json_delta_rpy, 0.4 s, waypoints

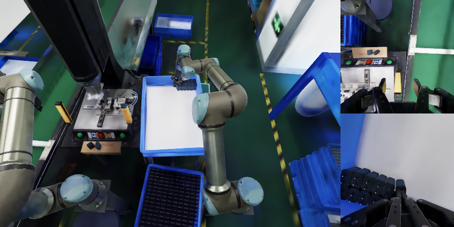R 755 -84 78, 7 6 -100, -37 93 3, 4. L 340 643 337, 8 0 -100, 0 100 0, 59. Camera -145 -28 1070, 54 0 -84, 2 -100 1

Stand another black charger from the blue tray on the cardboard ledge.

{"right": {"position": {"x": 2.5, "y": -0.8, "z": 63.1}, "rotation": {"roll": 0.1, "pitch": -0.4, "yaw": 0.0}, "grip": 0.00}, "left": {"position": {"x": -0.3, "y": -0.1, "z": 0.1}}}
